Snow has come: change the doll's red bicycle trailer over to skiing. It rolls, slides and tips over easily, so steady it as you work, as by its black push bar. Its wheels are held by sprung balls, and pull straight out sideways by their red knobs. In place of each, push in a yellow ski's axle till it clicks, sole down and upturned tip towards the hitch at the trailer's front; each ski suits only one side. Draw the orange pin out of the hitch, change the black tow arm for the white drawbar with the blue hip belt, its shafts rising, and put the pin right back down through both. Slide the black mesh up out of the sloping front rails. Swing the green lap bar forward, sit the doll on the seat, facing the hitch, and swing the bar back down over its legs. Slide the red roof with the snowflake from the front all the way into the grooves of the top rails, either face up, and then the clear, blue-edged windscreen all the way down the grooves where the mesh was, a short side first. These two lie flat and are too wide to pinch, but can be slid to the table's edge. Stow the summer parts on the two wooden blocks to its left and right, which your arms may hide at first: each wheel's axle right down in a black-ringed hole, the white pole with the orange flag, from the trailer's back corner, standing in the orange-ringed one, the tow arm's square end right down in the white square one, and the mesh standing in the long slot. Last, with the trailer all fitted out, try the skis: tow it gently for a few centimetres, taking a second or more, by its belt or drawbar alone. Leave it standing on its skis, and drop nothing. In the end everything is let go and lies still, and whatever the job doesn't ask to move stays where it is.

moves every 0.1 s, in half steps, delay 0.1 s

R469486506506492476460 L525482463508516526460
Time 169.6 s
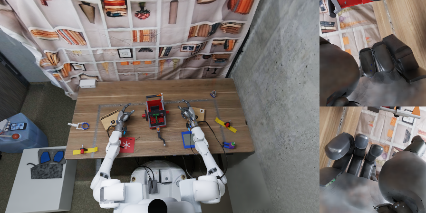C559 R544814439412486546465453419096e591793299 L452818433591495542465548581094e415793291

R436472511511486450460 L548464425515530550460
R422450518516482439465 L558454408520538559463
R424444519518482440485 L568456405518540558483
R426446520518482440494 L569466412518540558493
R425446522516482439500 L567470418518540558500
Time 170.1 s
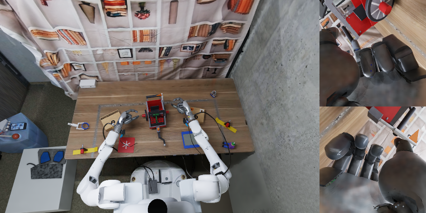C559 R530808442409523535460478411036e596788305 L464811415593533519473522594032e401785285

R437448520514486449500 L565476426518540558500
R446450518512488457500 L565480432520540559500
R470472509508492477500 L565486446520540559500
R488486503503496493500 L563492456518538558500
L563500466518538558500
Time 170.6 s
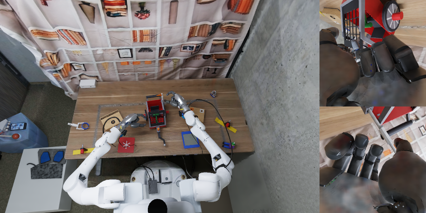C559 R518798446419549531465500406036e598781315 L479808399565576500502498600032e390772287

R500506500 L564506474518540558500
L565520483519540556500
L567532488519538556500
L567556492518538558500
L568570495516540557500
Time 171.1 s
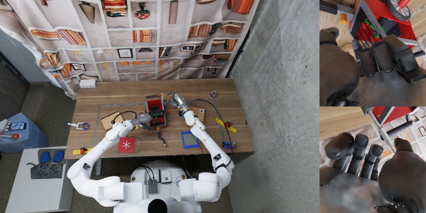C559 R518799446419550530465500406036e598780315 L492815394516599501538493592032e394770302

L557566495511534544500
L544554495509526534500
L521530498505512519500
L512510497499504506500
hold
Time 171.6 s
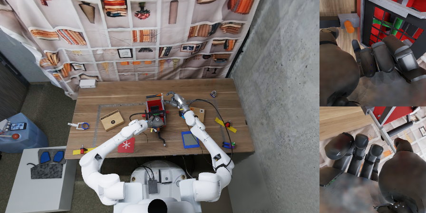C559 R518799446419550530465500406036e598780315 L502828394486599510558500582032e405772316

hold
hold
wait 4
R483508510501498494500
R465518520502496490500
R452520525502492490500
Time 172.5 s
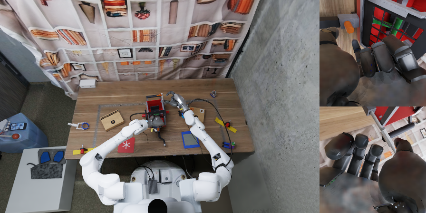C559 R517801447420552530465502406036e597780317 L502828394486598510558500582032e405772317

R449522526501492487500
R470510518501496492500
R486500507
hold
hold
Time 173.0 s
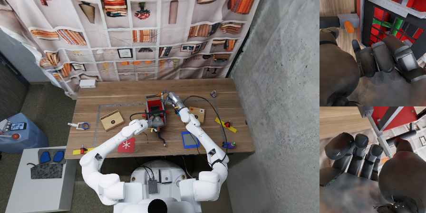C559 R510804451423557528469505405036e592779323 L502828394486598510558500582032e405772317

R496496498
R496496498
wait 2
R498498499499500502463
R500500500499500502463
R500500500500500500493
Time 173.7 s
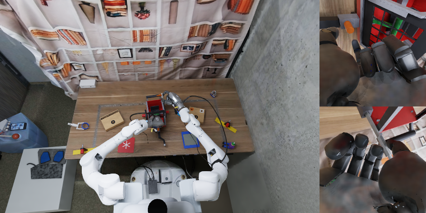C559 R509804451423557528469505405011e592779323 L502828394486598510558500582032e405772317

R500500500500500500493
R500500500500500500493
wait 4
R498480499
R496458498
R494440499
R494434499
R542478494501508503493
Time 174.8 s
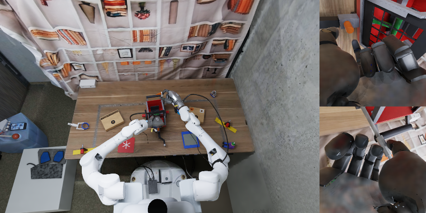C559 R508796450423557528469504405010e594779321 L502828394486598510558500582032e405772317

R590522489499518506493
R624558487496522505493
R624562482496522505493
R623550489498522504493
R623548489498524504493
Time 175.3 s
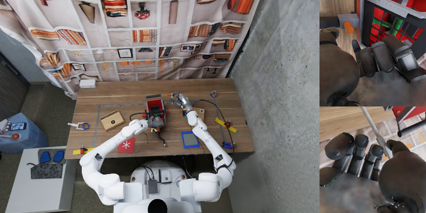C559 R531802449425554539455502411010e601780313 L502828394486598510558500582032e405772317

R624548491499524506493
R626550492499524506493
R628548493498522504493
R630544494498524504493
R604532498499518502493
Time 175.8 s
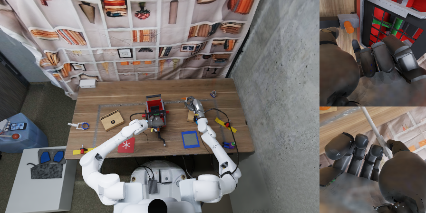C559 R560813447432551553439500421010e606781303 L502828394486598510558500582032e405772317

R576526496499514502493
R538512499499506502493
R516504498
hold
hold
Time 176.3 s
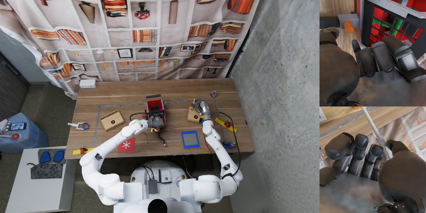C559 R572817447436551558433499426010e608781300 L502828394486598510558500582032e405772317

hold
hold
R501508503500502500493
R501516503503504499493
R499524502
R497526501
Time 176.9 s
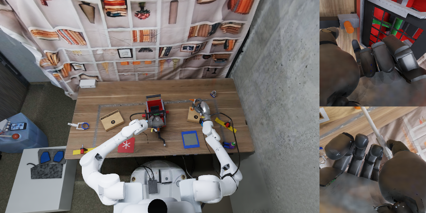C559 R573818447437550559432500427010e607782300 L502828394486598510558500582032e405772317

R499516502
R500510500
R498508499
R498508499
R498508499
R500506500
R500506500
R501506498
R501506498
R501504498
R500504500
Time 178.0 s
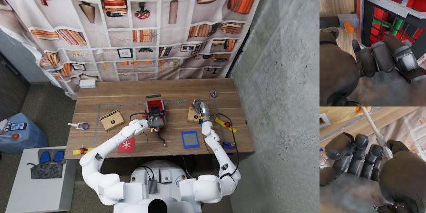C559 R573820447437550559432500427010e606783301 L502828394486598510558500582032e405772317

R498504499
R501504498
R501504498
R498504499
R498504499
R500504500
R500528500
R499550502496498498493
R500542500
R499514502
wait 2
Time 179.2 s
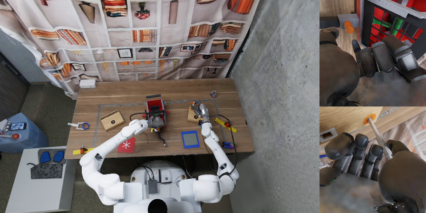C559 R573827447437551558432499427010e604784302 L502828394486598510558500582032e405772317

hold
R499500502500500500535
R500500500500500500535
R500500500500500500523
hold
hold
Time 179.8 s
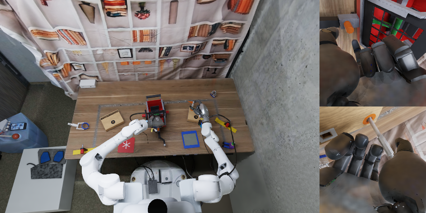C559 R573827448437551558432499427038e604784302 L502828394486598510558500582032e405772317

hold
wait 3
R519482482
R538464464498498499500
R512440483487476494500
R473426512479454488500
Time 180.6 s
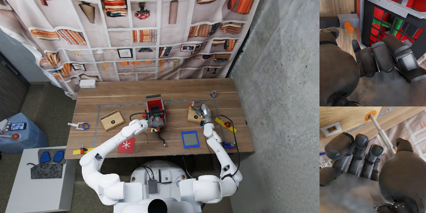C559 R575824444435553554435497424038e607781301 L502828394486598510558500582032e405772317

R440406541480444485500
R429406556483444484500
R409424558488446482500
R395432561494446480500
R379442547505448474500
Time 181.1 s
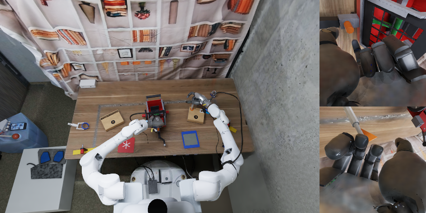C559 R558809450428569508477488404038e606767321 L502828394486598510558500582032e405772317

R375446537515450472500
R370458517521458468500
R369466506526468466500
R364472497531482470500
R358480490532492472500
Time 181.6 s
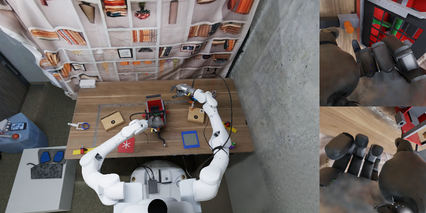C559 R528800456450587499509504401038e590757341 L502828394486598510558500582032e405772317

R355488482531494474500
R354492479530496476500
R382492481522496484500
R411494483514496489500
R461500494507498494500
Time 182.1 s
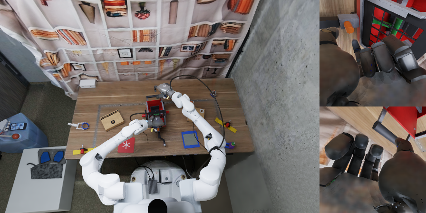C559 R498797454469593519515525404038e585761341 L502828394486598510558500582032e405772317

R484496497
hold
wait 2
R497514503 L501516503
R491532505 L503532508
R487550505 L502548510498502499500
